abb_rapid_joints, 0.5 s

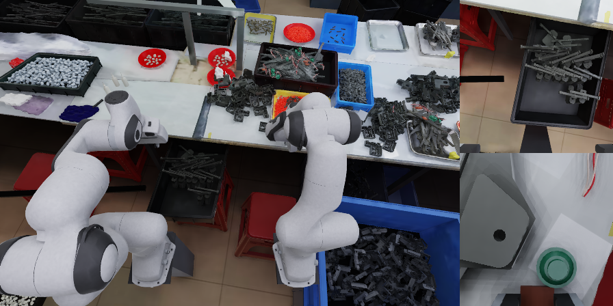R joints 1 36 -3 -123 5 159 117, 554 -329 11, 0 0 -100, -98 -21 0, 21. L joints 1 -38 0 -158 0 121 44, 336 310 318, 2 0 -100, 3 -100 0, 78. Camera -183 -32 1155, 50 1 -87, 0 -100 -1
T_ROB_R: MoveAbsJ [1.4,36.2,-3.4,-123.0,5.3,159.2,116.9], vmax, fine, tool0;
T_ROB_R: g_MoveTo 21.0;
T_ROB_L: MoveAbsJ [0.8,-38.3,0.1,-157.8,0.1,120.7,44.2], vmax, fine, tool0;
T_ROB_L: g_MoveTo 77.8;

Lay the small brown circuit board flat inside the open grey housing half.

T_ROB_R: MoveAbsJ [4.5,35.3,-1.5,-114.1,1.9,149.3,109.4], vmax, fine, tool0;
T_ROB_R: g_MoveTo 19.8;
